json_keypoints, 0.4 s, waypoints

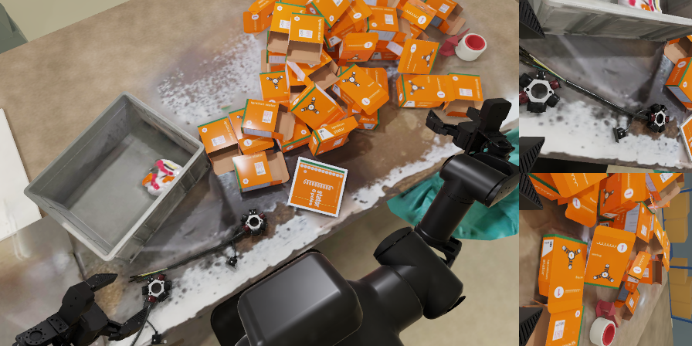R 269 -712 154, 74 -40 -54, -45 -89 4, 108. L 275 300 137, 16 -52 -84, -95 -32 1, 108. Camera 133 19 981, 28 -17 -94, -51 -86 0
{"right": {"points": [180.1, -664.0, 218.9, 297.9, -655.5, 151.5, 239.8, -769.2, 156.9]}, "left": {"points": [256.2, 362.2, 237.9, 214.8, 279.8, 138.1, 336.0, 320.2, 136.3]}}

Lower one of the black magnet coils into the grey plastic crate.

{"right": {"points": [168.9, -749.6, 204.4, 276.1, -791.8, 132.3, 171.0, -864.6, 131.9]}, "left": {"points": [250.8, 357.6, 147.6, 182.0, 302.9, 43.9, 309.4, 292.8, 43.4]}}
